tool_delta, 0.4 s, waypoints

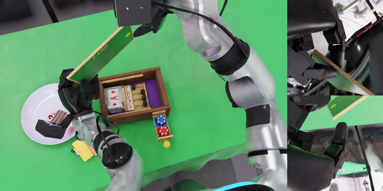R -29 394 328, -37 93 -6, -68 -23 70, 37, tips 14 57 132, 13 103 127, -32 41 64. L -136 507 264, 54 -82 16, 62 26 -74, 4, tips 7 -79 119, 8 -90 126, -39 -44 57. Camera 771, 0 92 40, 100 0 0

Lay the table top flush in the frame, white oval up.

R500501513499500500507t500502500i500499500 L500500500501500500496t500500500i500499500
